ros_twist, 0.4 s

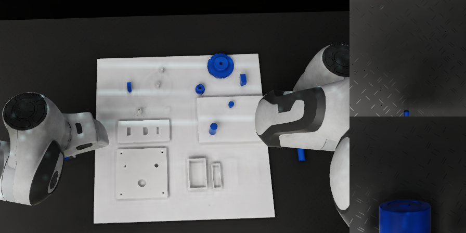R 470 -321 24, 0 0 -100, -2 -100 0, 51. L 407 199 31, 0 0 -100, 22 -98 0, 12. Camera 147 -23 1006, 32 -2 -95, -6 -100 0

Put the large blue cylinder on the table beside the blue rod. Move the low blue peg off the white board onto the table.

right_twist: {linear: {x: 0.001, y: 0.003, z: 0.000}, angular: {x: -0.01, y: 0.00, z: 0.01}}
right_gripper: {position: 0.050}
left_twist: {linear: {x: 0.001, y: 0.000, z: -0.015}, angular: {x: 0.00, y: 0.00, z: 0.00}}
left_gripper: {position: 0.006}
